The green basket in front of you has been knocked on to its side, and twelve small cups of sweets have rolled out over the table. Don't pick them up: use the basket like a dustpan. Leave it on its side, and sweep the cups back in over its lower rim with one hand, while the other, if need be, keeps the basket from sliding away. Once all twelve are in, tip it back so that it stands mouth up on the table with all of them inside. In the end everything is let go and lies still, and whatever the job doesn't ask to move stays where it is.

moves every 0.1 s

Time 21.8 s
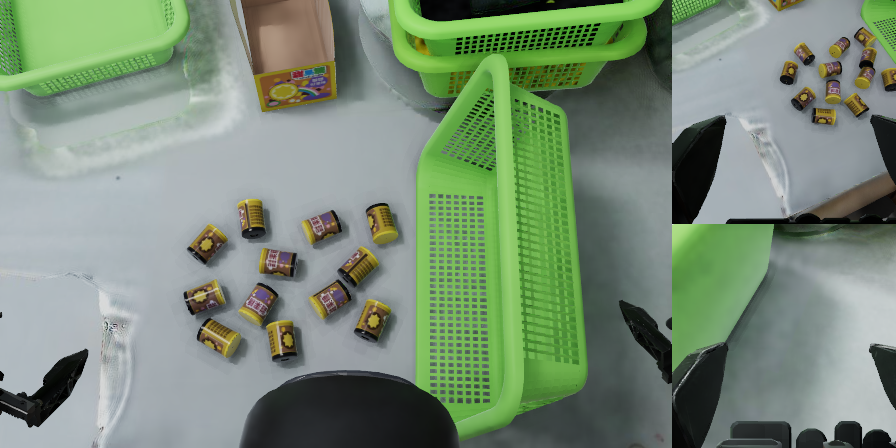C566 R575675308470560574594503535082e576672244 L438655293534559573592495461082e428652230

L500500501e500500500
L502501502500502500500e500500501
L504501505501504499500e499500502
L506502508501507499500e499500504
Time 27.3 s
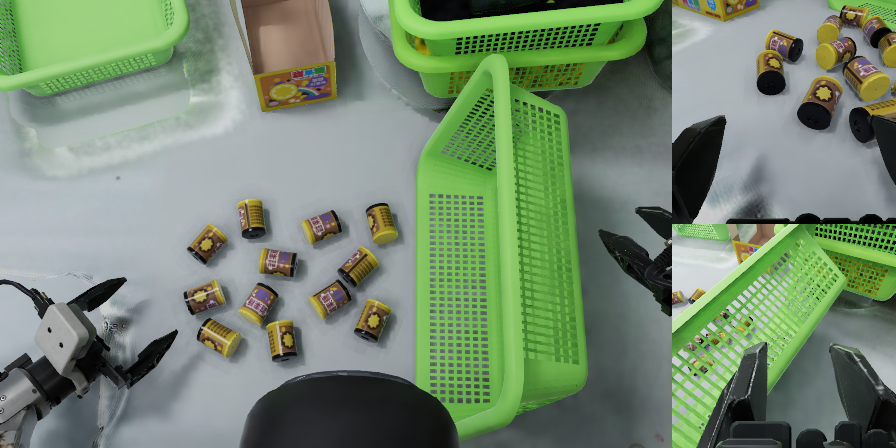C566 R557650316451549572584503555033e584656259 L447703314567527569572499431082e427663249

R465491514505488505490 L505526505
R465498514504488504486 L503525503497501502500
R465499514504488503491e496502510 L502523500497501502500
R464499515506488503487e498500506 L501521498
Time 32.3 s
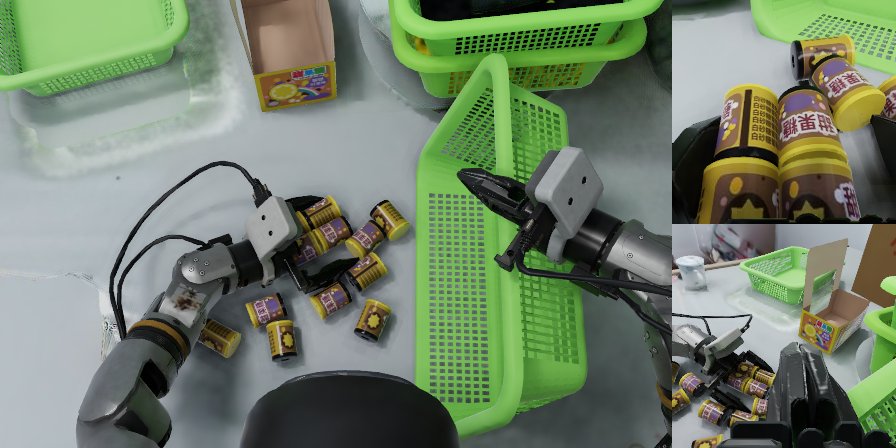C566 R527655328422522559559493580000e577667266 L500712340585530544547498412082e451677280

R505526498488502497500 L547496496501501500500
R505526498488502497500 L548494496501499500500
R504526498488502497500 L548494495501496500500
R504526498488502497500 L548495495501494500500
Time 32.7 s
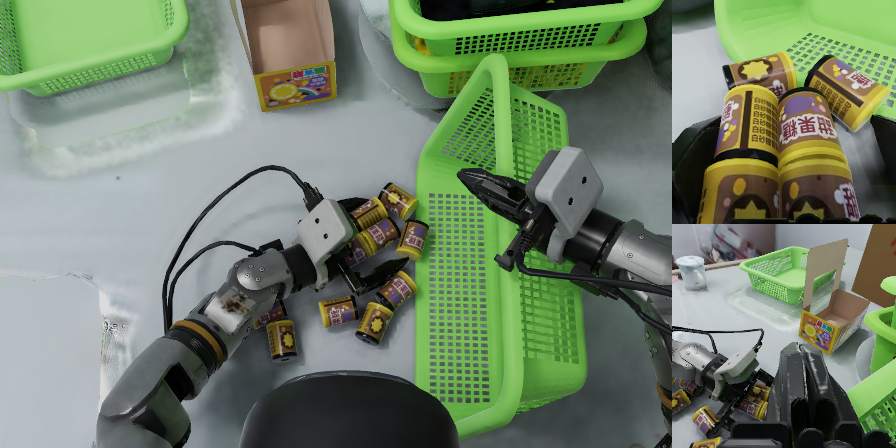C566 R527655328422522559559493580000e577667266 L514712339582530549552497415082e456679280

R505526498488502497500 L546495495501492500500
R505526498488502497500 L545496495501490501500
R505526498488502497500 L543496498502488501500
R504526498488502497500 L541495500502488501500
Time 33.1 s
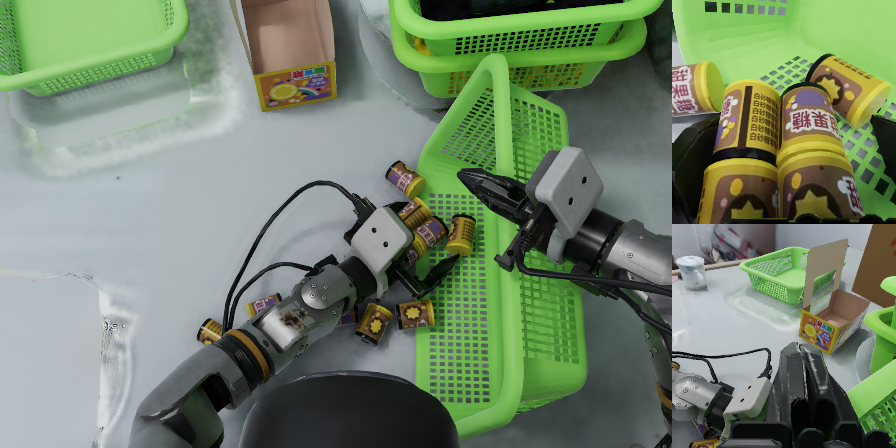C566 R527655328422522559559493580000e577667266 L528712339573531561565497424082e464682280

R505526498488502497500 L537496502502491500500
R504526498488502497500 L530497506502493501500
R504526498489502497500 L518487500
R504526498489502497500 L503477497
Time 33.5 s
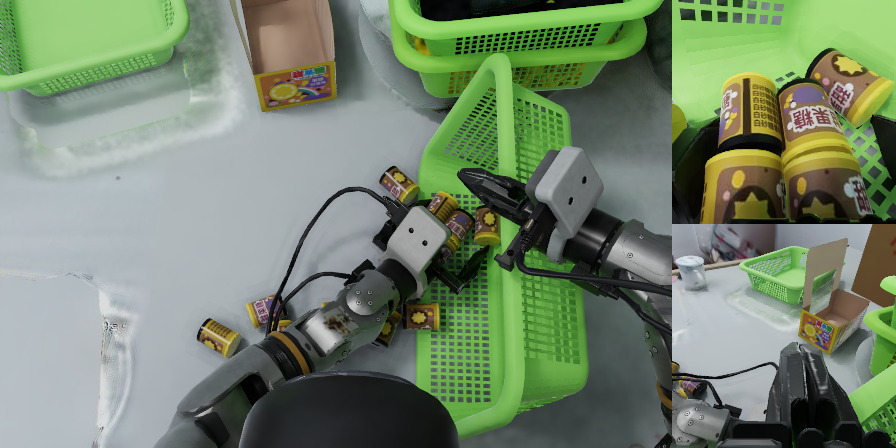C566 R527655328422522559559493580000e577667266 L533711341565532569573499432082e470682281

R504525498489502497500 L497467494502503499500
R504526498488502496500 L494466497501504498500
R504526498488502496500 L488474503501504498492
R504526498488502497500 L485479508501504498492
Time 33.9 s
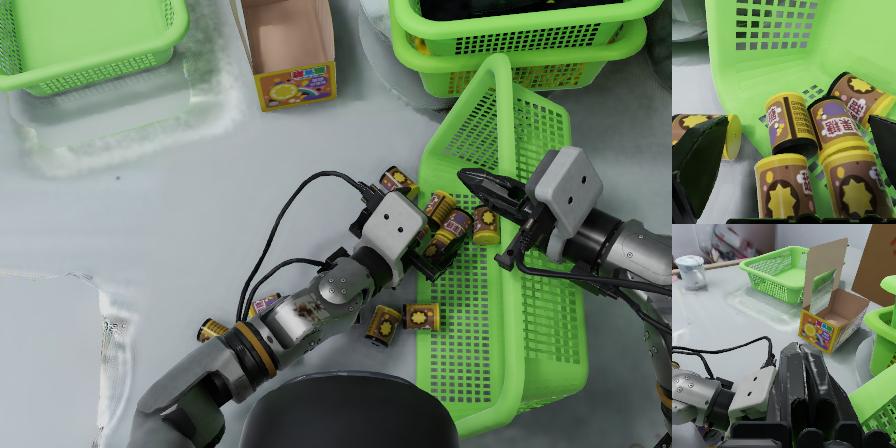C566 R527655328422522559559493580000e577667266 L526705343565533569573500431077e462680281

R504525498489502497500 L483484511502503497483
R504525498489502497500 L481487512502503497487
R504525498489502497500 L481486513502503497483
R505525498489502497500 L480486514502503498489
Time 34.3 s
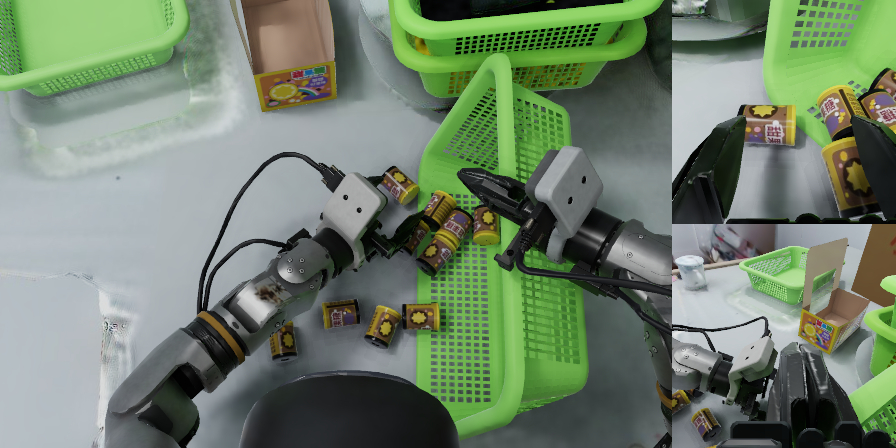C566 R527655328422522559559493580000e577667266 L515703347565533568572499431056e456678282

R504525498489502497500 L491486509502503498494
R504526498489502497500 L496481506502503498500
R504525498489502497500 L497477505502502498500
R504525498489502497500 L496476506502502499500
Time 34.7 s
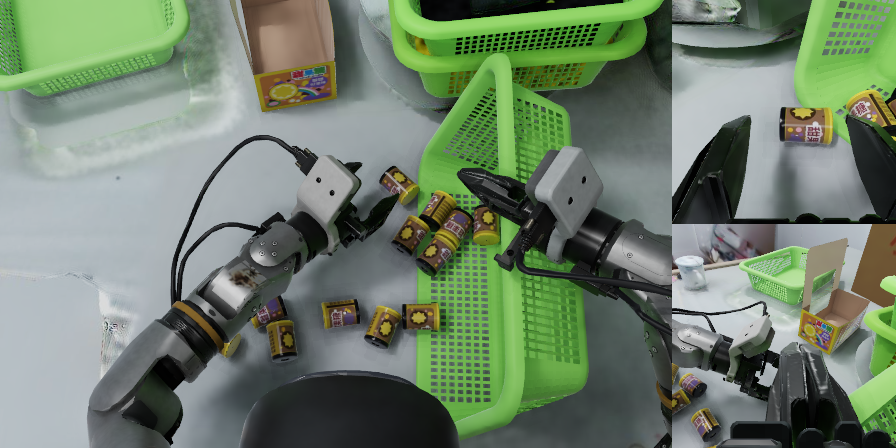C566 R527655328422522559559493580000e577667266 L510700350565533568573499431053e453676282

R504526498488502497500 L502480503502503498500
R504526498488502497500 L503482502502503498500
R504525498488502497500 L503483502502503498500
R504525497489502497500 L503483502502503499500
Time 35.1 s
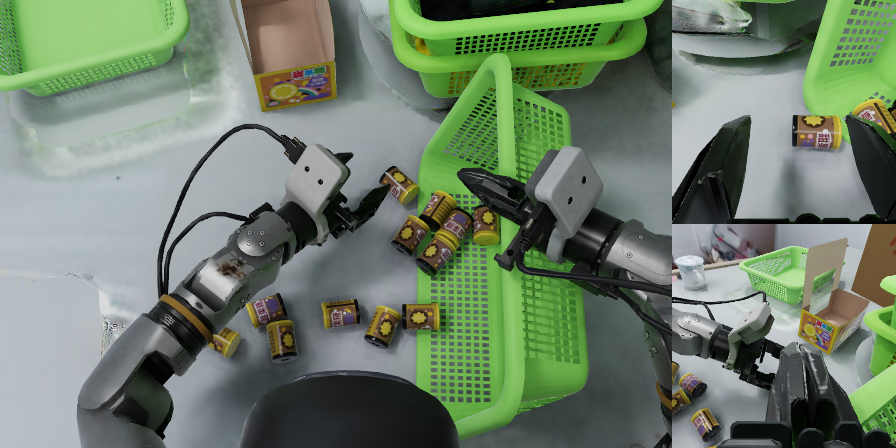C566 R527655329422522559559493580000e577667266 L507697352566533568572498431053e451674283

R504525497489502497500 L504484502502503499500
R504525497489502497500 L504485501502502499500
R504525497488501497500 L505485501502502499500
R504525497488501497500 L505485502502502499500
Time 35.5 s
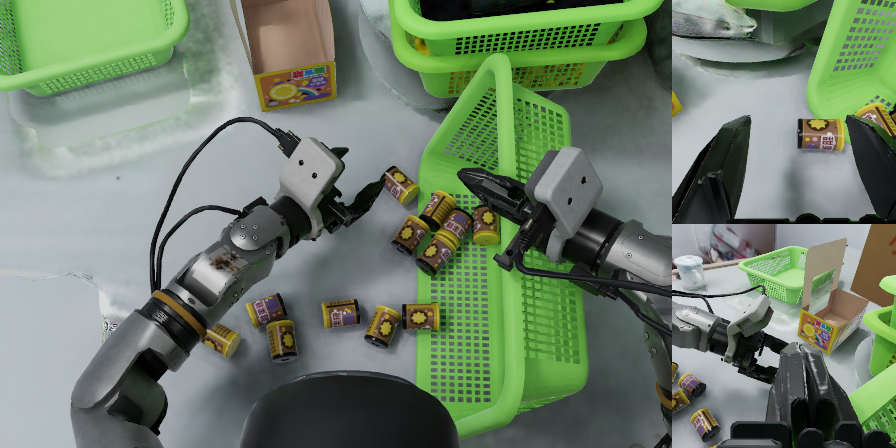C566 R527655329423522559559493580000e577667266 L506695352566533568572498431053e450673283

R505526498488501497500 L504485502503502499500
R504525498488502497500 L505487501503502498500
R504525498489502497500 L507489500502503498500
R504525498489502496500 L508490500502503498500
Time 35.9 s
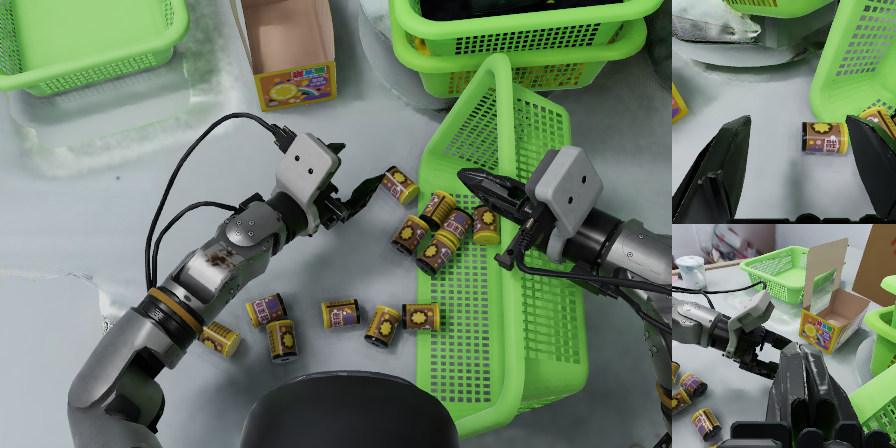C566 R527655329422522559559493580000e577667266 L505693353566533568572498431053e449672284

R504525497489502496500 L507491500502502499500
R505525498489502497500 L507491500502502499500
R505525498489502497500 L507490500503502499500
R505525497489502497500 L506493500
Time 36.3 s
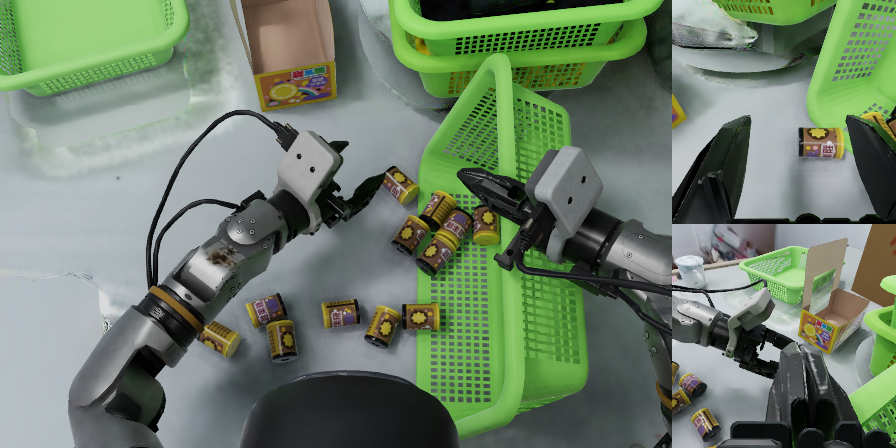C566 R527655329422522559559493580000e577667266 L506692353567531567571498430053e450672284

R505525497489502497500 L504496500
R505525497488502497500 L502497500
R504525498488502497500
R504525497488502497500
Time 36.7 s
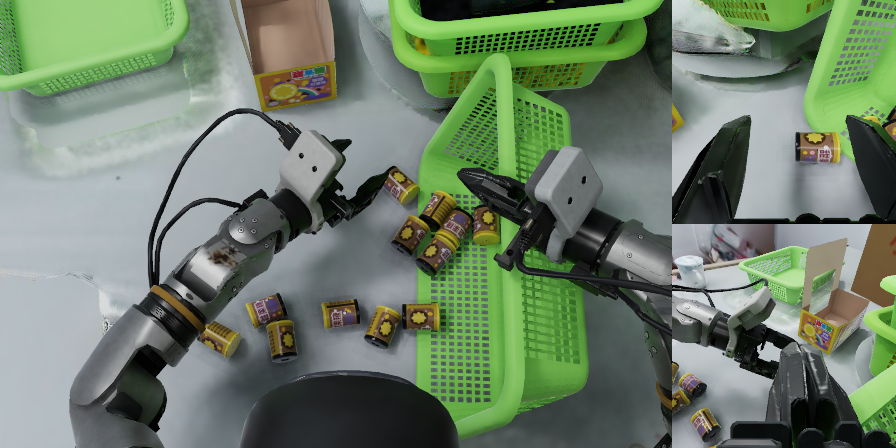C566 R527655329422522559559493580000e577667266 L507691353568531567571499429053e450672284

R504525497488502497500
R504525497489502497500
R505525497489501497500 L496510497500505500512
R505525497489501497500 L492520494500511500512
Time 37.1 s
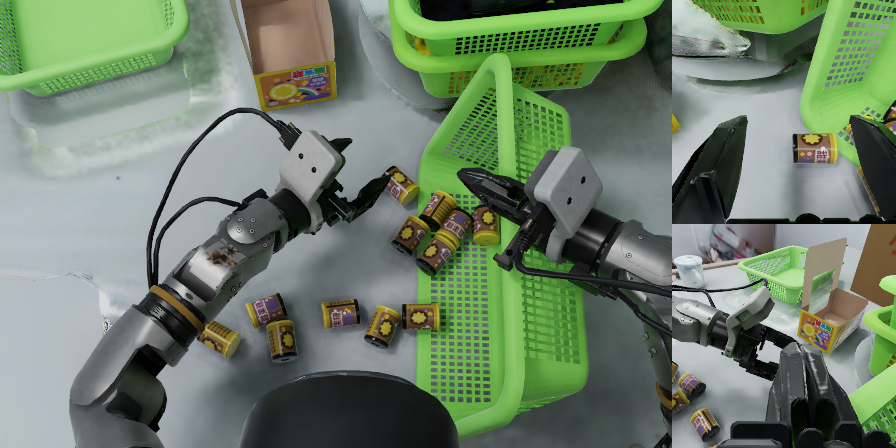C566 R527655329423522559559493580000e577667266 L507692352571529564568499426061e450672284

R504525497488501497500 L488532492499514501521
R504525498488502497500 L486539490499515501516
R504525498488502497500 L494540491499511501512
R505525497489502497500 L500540493499506501505
